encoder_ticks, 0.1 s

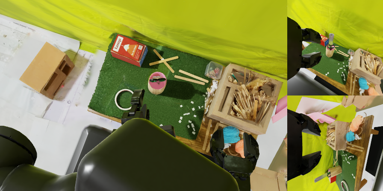R joints 48 -4 -2 -117 -179 -8 -8, 261 -218 205, 80 14 -58, -18 98 0, 67. L joints 24 14 -49 -117 -58 64 -8, 258 83 190, 67 3 -74, -66 -44 -61, 39. Camera 138 35 1212, 13 5 -99, 34 -94 0
2599,2000,2030,712,8,1958,1953,67,2321,2211,1487,713,1387,2773,1957,39

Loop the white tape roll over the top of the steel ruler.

2599,2000,2030,712,8,1958,1953,68,2412,2183,1631,648,1554,2677,2012,40
